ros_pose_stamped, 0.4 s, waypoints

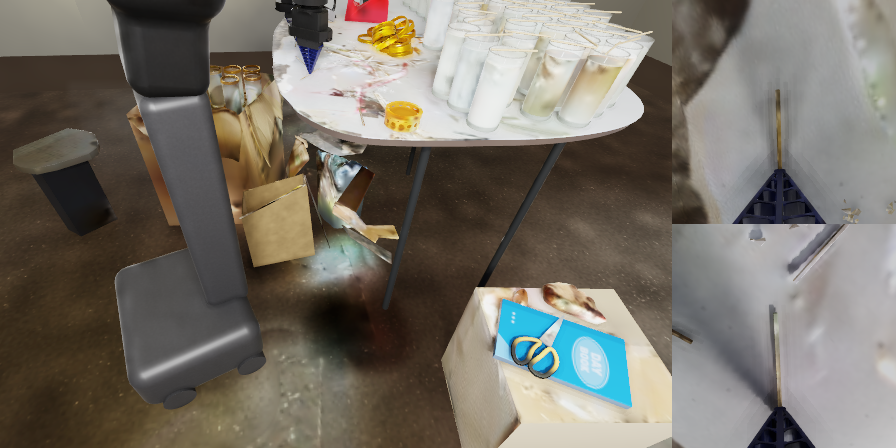R 315 48 12, 5 3 -100, 54 -84 0, 1. L 392 312 12, 4 6 -100, 87 -50 0, 1. Camera -124 -853 387, 38 62 -69, 87 -48 5
right_pose: {position: {x: 0.3148, y: 0.0480, z: 0.0123}, orientation: {x: -0.960, y: -0.279, z: -0.027, w: 0.009}}
right_gripper: {position: 0.0010}
left_pose: {position: {x: 0.3918, y: 0.3122, z: 0.0124}, orientation: {x: -0.865, y: -0.500, z: -0.031, w: 0.016}}
left_gripper: {position: 0.0008}

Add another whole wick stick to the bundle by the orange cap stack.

right_pose: {position: {x: 0.3144, y: 0.0472, z: 0.0163}, orientation: {x: -0.960, y: -0.279, z: -0.027, w: 0.009}}
right_gripper: {position: 0.0000}
left_pose: {position: {x: 0.3902, y: 0.3120, z: 0.0163}, orientation: {x: -0.865, y: -0.501, z: -0.028, w: 0.019}}
left_gripper: {position: 0.0000}
